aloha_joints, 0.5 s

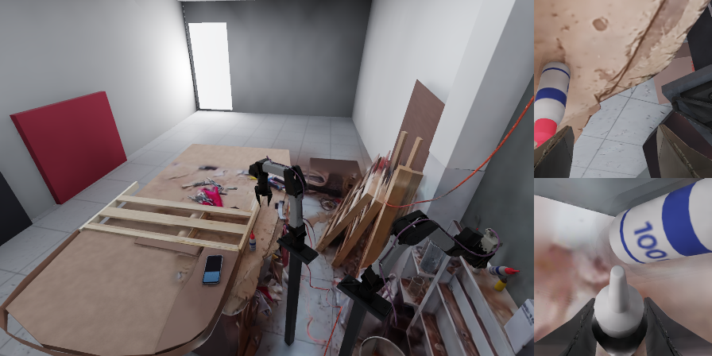R joints -34 106 66 18 7 2, 430 -508 176, 70 -61 -38, -65 -76 1, 24. L joints 89 96 87 -82 0 33, -13 467 200, 0 -2 -100, 82 -57 0, 44. Camera -801 -405 1064, 59 63 -50, 73 -68 0
[1.546, 1.680, 1.524, -1.430, -0.006, 0.583, 0.51, -0.587, 1.845, 1.144, 0.308, 0.116, 0.040, 0.28]

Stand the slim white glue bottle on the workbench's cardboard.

[1.546, 1.680, 1.524, -1.430, -0.006, 0.583, 0.50, -0.416, 1.339, 0.855, 0.122, 0.073, 0.028, 0.00]
